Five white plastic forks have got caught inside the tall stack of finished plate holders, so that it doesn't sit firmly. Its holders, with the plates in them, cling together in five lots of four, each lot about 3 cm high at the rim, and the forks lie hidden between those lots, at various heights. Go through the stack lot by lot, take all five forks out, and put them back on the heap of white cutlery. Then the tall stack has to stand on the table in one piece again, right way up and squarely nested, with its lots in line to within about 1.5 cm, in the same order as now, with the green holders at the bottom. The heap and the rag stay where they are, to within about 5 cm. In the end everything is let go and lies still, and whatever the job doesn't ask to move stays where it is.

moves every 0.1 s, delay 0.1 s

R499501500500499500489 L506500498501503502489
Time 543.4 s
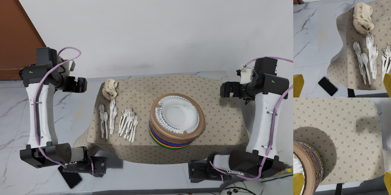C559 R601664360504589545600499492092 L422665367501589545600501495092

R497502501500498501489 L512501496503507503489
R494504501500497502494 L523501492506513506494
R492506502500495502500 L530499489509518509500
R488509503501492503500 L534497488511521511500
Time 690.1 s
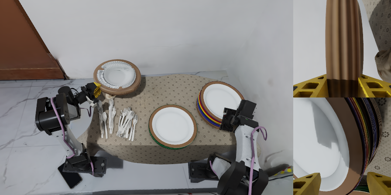C559 R605712351506585552479552417054 L443705395575507565497600494029

R499520498497502501500
R498521496496502501500
R498521495496502501500
R498518496496502501500
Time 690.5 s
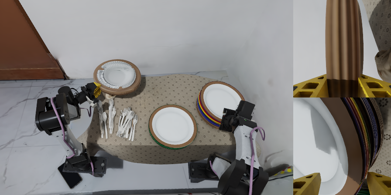C559 R606715352506585552479552417054 L443705395575507565497600494029

R498515496496502501500
R498513495496502501500
R498513495496501501500
R498513494496501501500
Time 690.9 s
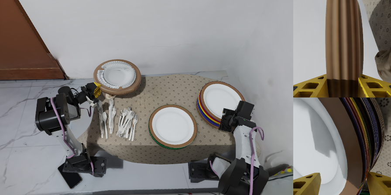C559 R606715352506585552479552417054 L443705395575507565497600494029

R498513494496502501500
R498511494496502501500
R499507497
R500503498
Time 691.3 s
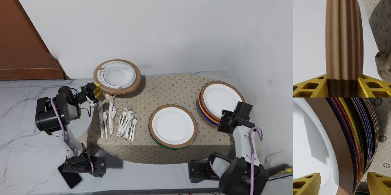C559 R605718351506587549477549416054 L443705395575507565497600494029

hold
hold
hold
hold
R499500500500499500460
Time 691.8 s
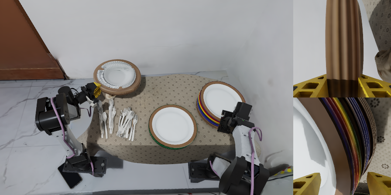C559 R605718350506587549477549416054 L443705395575507565497600494029

R499500500500499500460
R499500500500499500465
R500499501501499501468
R500499501501499501468
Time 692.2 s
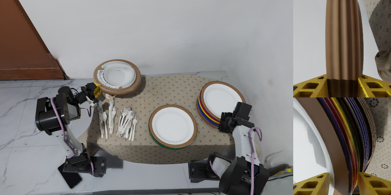C559 R605719350506587548477548416033 L443705395575507565497600494029

R499499501501499501468
R499493501
R499487501
R499474501
R499462501
R500459503
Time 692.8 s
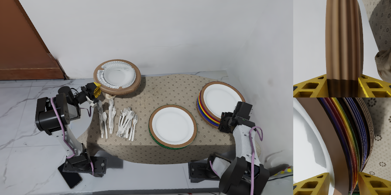C559 R605716349505589545476545414033 L443705395575507565497600494029

R501459506505499499490
R502467508506499498490
R503474510507499497490
R503478511508500497490
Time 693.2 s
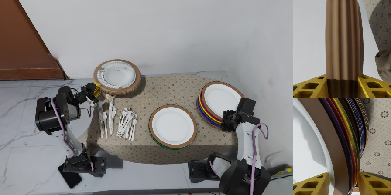C559 R604711347503591542475542412032 L443705395575507565497600494029

R505479512509500497490
R505478513509500497490
R505478514510500497490
R505479513509500497490
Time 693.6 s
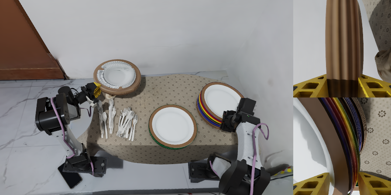C559 R604710348504590543476543413032 L443705395575507565497600494029

R504485511507500498490
R503492508505500499490
R502497506
R501499504
